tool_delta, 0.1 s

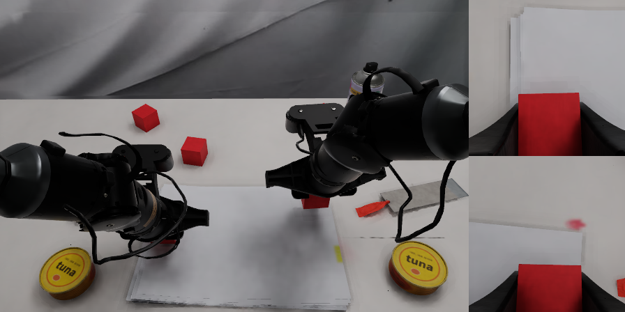R 109 422 368, -2 90 44, 100 0 4, 39. L -133 451 327, 1 88 47, 100 0 -3, 40. Camera 488, -3 69 73, 100 4 0

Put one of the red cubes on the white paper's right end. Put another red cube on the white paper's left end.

R450505488497502509461 L496501501500499500460
